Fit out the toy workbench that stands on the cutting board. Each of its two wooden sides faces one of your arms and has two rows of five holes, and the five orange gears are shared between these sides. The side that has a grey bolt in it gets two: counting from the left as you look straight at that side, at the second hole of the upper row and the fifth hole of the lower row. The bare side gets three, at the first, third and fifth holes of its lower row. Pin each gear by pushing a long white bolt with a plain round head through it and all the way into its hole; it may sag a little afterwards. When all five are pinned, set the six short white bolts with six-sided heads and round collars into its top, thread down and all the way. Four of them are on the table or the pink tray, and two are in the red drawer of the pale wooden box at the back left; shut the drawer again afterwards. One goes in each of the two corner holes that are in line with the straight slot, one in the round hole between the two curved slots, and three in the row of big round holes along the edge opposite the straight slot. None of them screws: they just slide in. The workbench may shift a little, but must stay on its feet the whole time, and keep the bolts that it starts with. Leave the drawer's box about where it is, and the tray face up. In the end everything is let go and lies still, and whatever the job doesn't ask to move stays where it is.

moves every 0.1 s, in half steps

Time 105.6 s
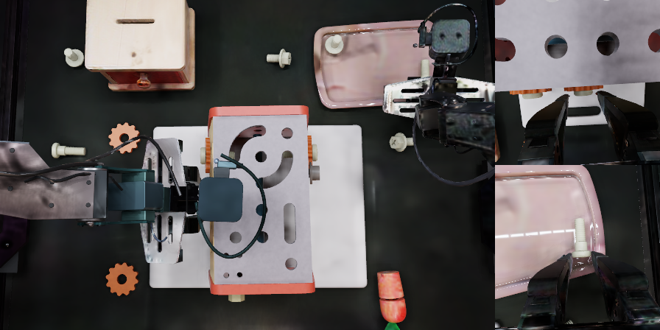C583 R575672302522584549597477494023 L479650252537593501499501400033

L452488471496498509500
L443504449495498516500
L444518435492498519500
L449526438494498520500
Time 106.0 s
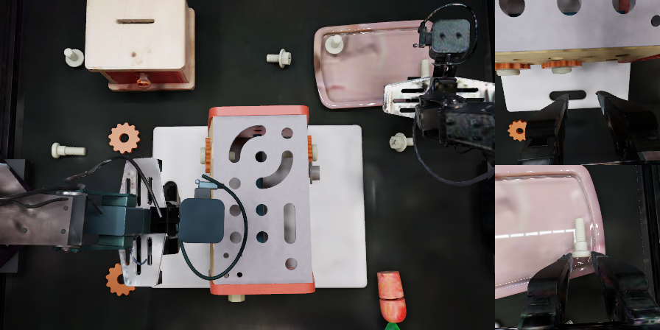C583 R575672302522584549597477494023 L472649246531595499500498400033

L447528442494498520528
L441530440496496521528
L441532440497496522516
L436530441499496523500
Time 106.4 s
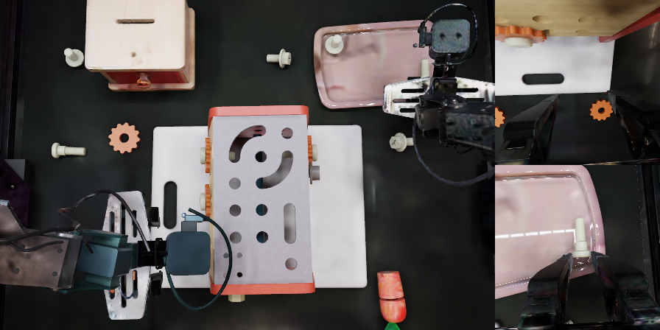C583 R575672302522584549597477494023 L463653234520598496504495400060

L431532445501496524500
L428534449501496524500
L431538455504496524500
L435540465505496522500
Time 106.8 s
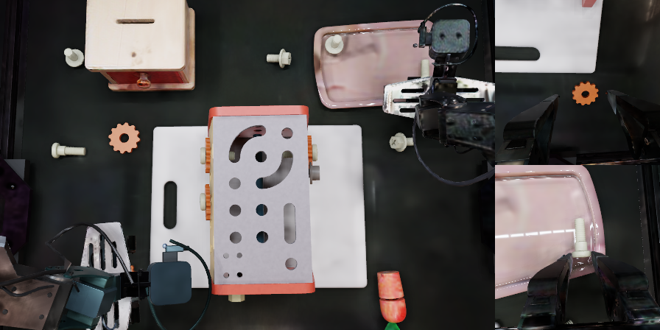C583 R575672302522584549597477494023 L453657224510599496507495400060

L440538471506498520500
L458530484504498517500
L468532494504500512500
L477536499503498509500
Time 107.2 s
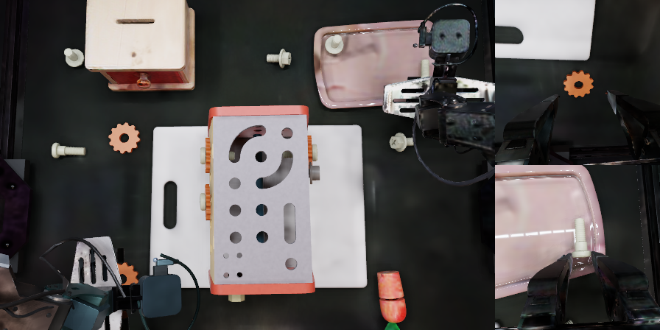C583 R575672302522584549597477494023 L448661221504600497508497400060

L478538500503498509500
L480536501505498508500
L481532500503500507500
L483524501503500507500
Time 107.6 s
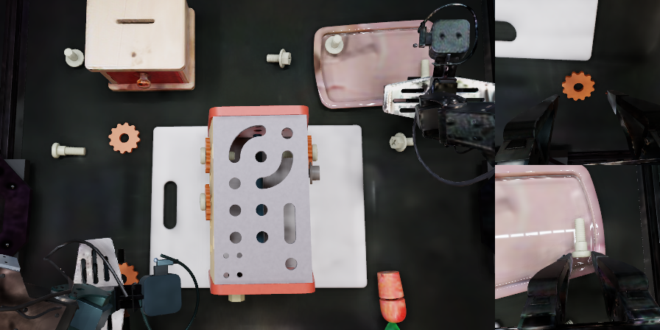C583 R575672302522584549597477494023 L447664221503600498509498400060

L486524503503500507500
L486526503503500507500
L485528505503500507500
L485524505503500507500
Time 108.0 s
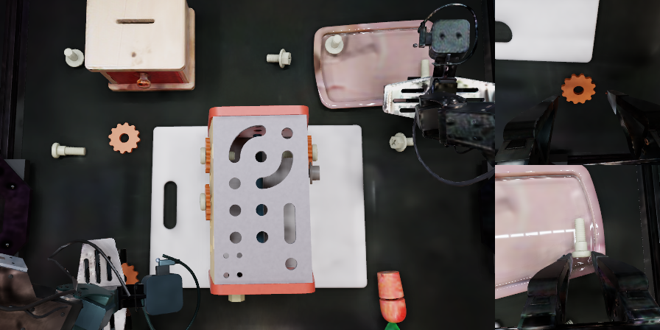C583 R575672302522584549597477494023 L447667220502600498508498400060

L485518505
L486514503
L488512504
L485512505
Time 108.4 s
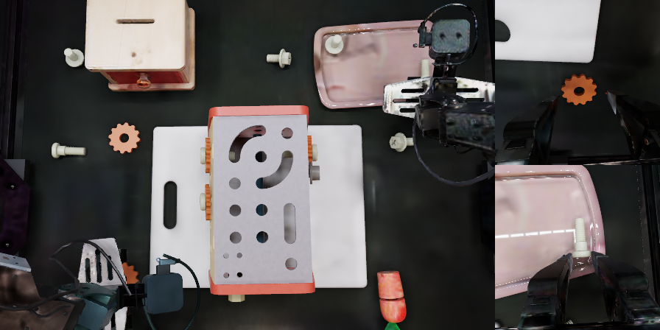C583 R575672302522584549597477494023 L446668221501600499508498400060

L489508502
L492506502
L497502501
hold
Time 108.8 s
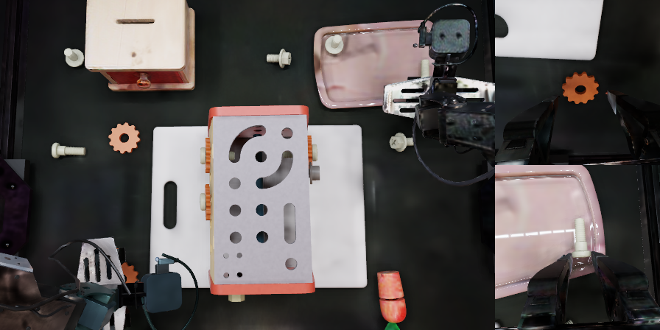C583 R575672302522584549597477494023 L445669221500600499508499400060

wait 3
L499504502
L497508501498498499500
L497512501
L499516502
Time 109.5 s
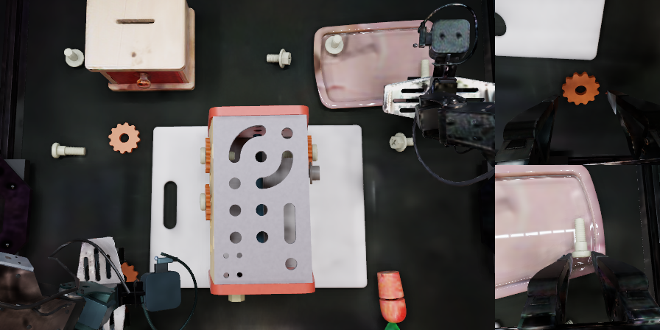C583 R575672302522584549597477494023 L445670221500600499509499400060

L499514502
L499514502
L502514501
L502512501
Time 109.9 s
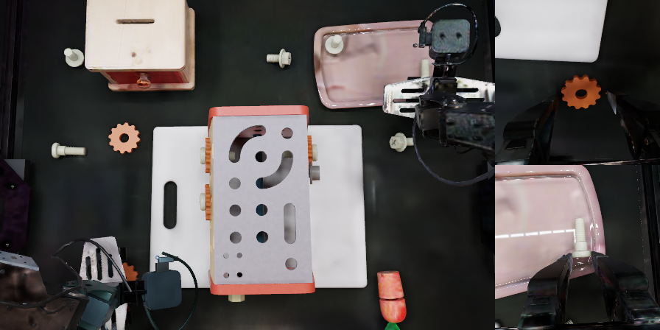C583 R575672302522584549597477494023 L445673221500600499509499400060

L501510503
L501506503
L501504503
hold
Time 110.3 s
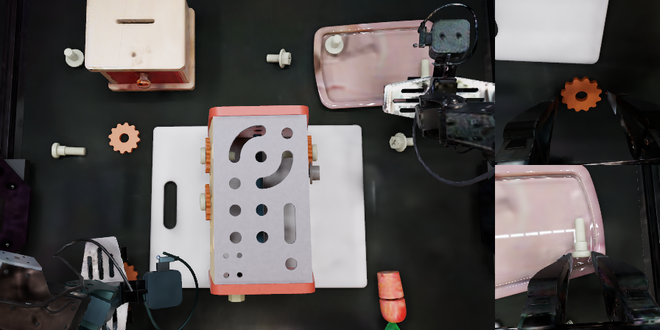C583 R575672302522584549597477494023 L445674221500600499509499400060

hold
L502500501501498498460
L501500503501498498460
L500500500500500500460
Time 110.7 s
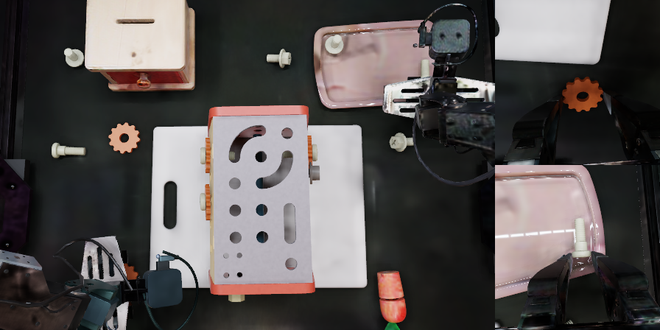C583 R575672302522584549597477494023 L445674221500600499510499400049

L499500502500500500460
L499500502500500500460
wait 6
R499490497 L500490500
R499480494 L500480500
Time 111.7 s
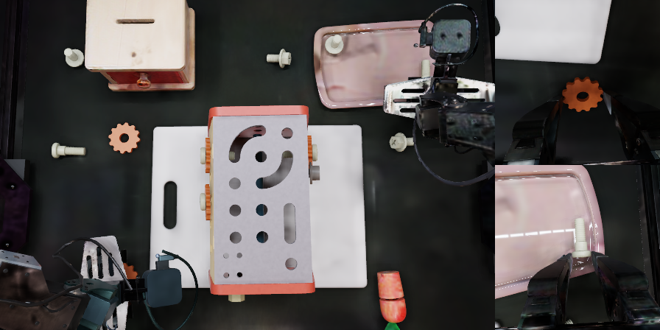C583 R575671302523584549597477493023 L444673221500600499510499400049

R489466488497494501490 L507456500499500494490
R477454480495488504490 L517436499496502488490
R461456472492478509490 L534422503490502475490
R451462466488472511490 L547418504489502466490
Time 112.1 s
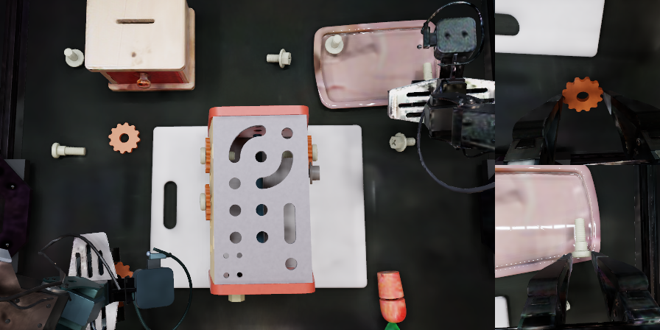C583 R573666298518587546598478502023 L446664222507600496509496400049

R459474476492478509490 L539440502491502473490
R459478476492476509490 L541444503493502474490
R454476472491472511490 L551438502491504470490
R455476473492474512490 L548440503491502470490
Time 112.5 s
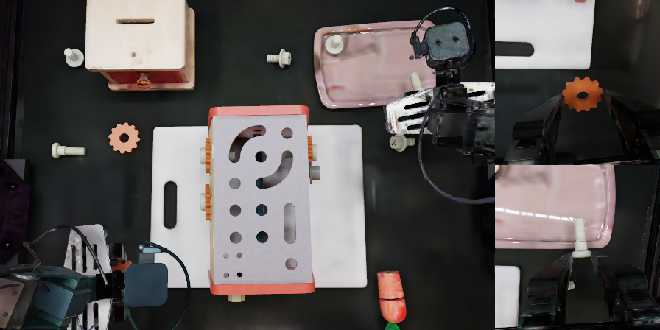C583 R568663293509590542597482517023 L452655224522597492506490401049

R455476473492474512490 L557436501492502468490
R454474472492472512490 L564430501493502467490
R454476472494472513490 L565432502493502467490
R455474471494472513490 L570430503495502468490
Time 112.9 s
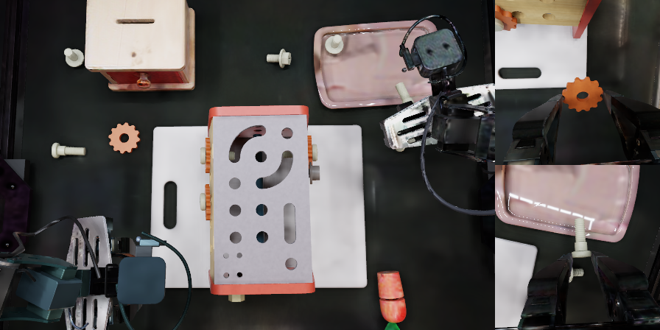C583 R562660289498592538594488533023 L460647225538592488504486401049

R455472471496470514490 L574426503496502466490
R455470471496470514490 L572426504496500466490
R456468469496472514490 L575424506497500465490
R456466469496470514490 L577424507497502465490
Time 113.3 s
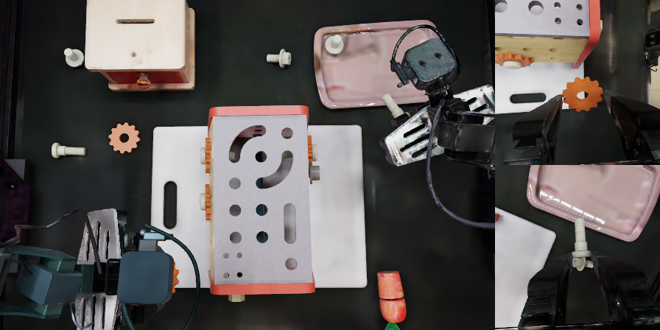C583 R557656284487593534588495548023 L470637227552584487501484401049

R457466470497472515490 L577424507497502465490
R457464470498472518490 L577424510498500463490
R457464467498470518490 L579424511499500461490
R459464468499470516490 L574430510500500464490
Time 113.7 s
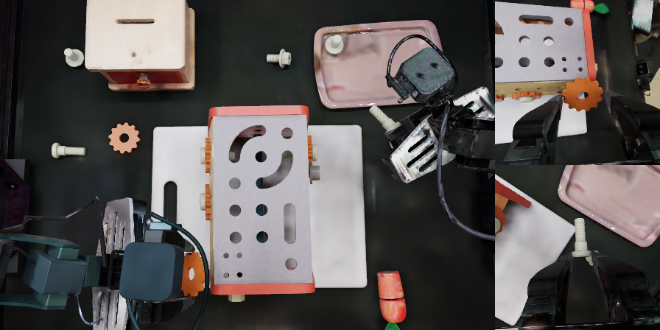C583 R552652279475592529579502562023 L481628230567573486498484401049

R461464465499470516490 L575432513501500465490
R459460464499468516490 L577432517502500463490
R461462468499472516490 L570438514503500466490
R462456466502472518490 L571438520502498463490
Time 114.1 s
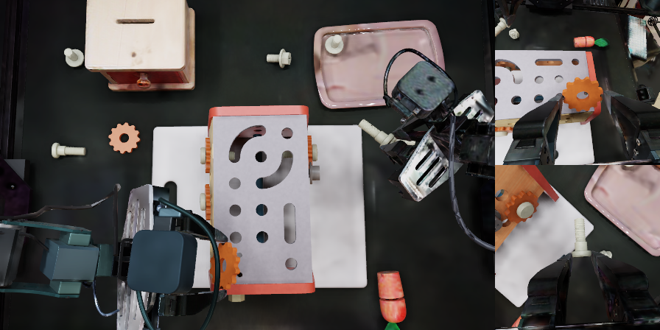C583 R548648274465591524568507573023 L491621233578561488496486401049

R460450462503468521490 L574436522505498460490
R464458467502472518490 L562446519504498469490
R464454464502470518490 L562446521506498466490
R462446459503466521490 L567446525507498459490
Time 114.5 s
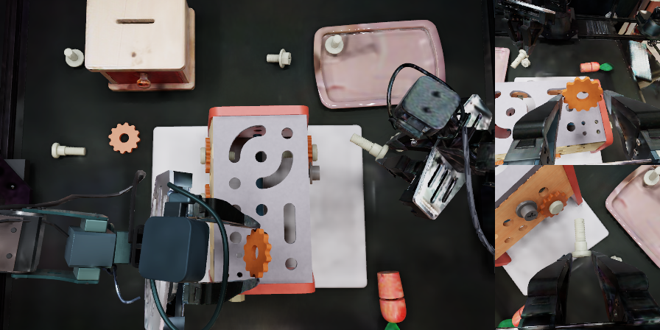C583 R544641268453586517552512585023 L501615237589545491495490401049

R460436452505462525490 L569448533509496453490
R461432451506462528490 L564456537510496452490
R465430451508464529490 L551470535508494455490
R467428452509464530490 L539484535508494458490
